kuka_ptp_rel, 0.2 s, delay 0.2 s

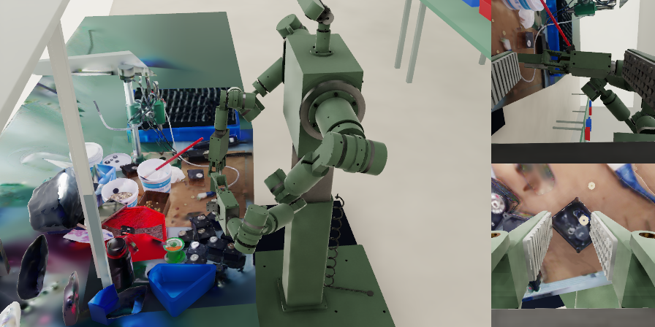R joints 143 -103 20 88 43 -109 -72, 390 -61 112, 11 6 -99, -39 -91 -10, 34. L joints -106 -121 50 -124 -61 133 -19, 400 172 276, 19 -97 -16, -2 -17 99, 83. Torso joints 218. Base. Head 0 55. Camera 437 1523 1288, -8 -82 -56, -100 10 0

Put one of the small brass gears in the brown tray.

R: PTP_REL {A1 5.72, A2 2.58, A3 -6.46, A4 -2.92, A5 8.98, A6 6.41, A7 6.54}
R: GRIP(35.9)
L: GRIP(85.2)
